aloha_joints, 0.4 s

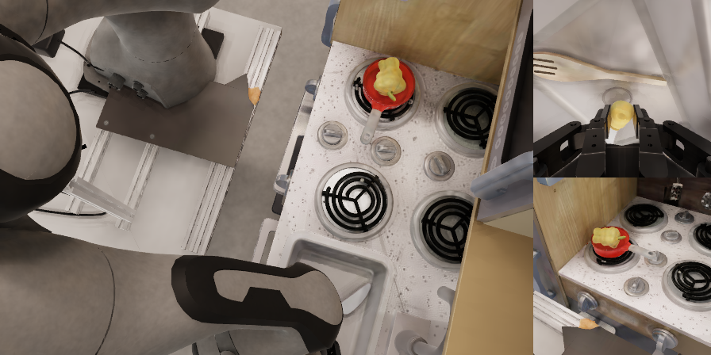R joints -95 50 39 -126 -18 152 27, 360 -327 39, 21 38 -90, -88 48 0, 25. Camera 261 -302 909, -7 21 -98, 95 31 0
[-1.661, 0.881, 0.681, -2.200, -0.308, 2.651, 0.464, 0.29]

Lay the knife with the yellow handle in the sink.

[-1.672, 0.904, 0.692, -2.187, -0.303, 2.648, 0.424, 0.00]
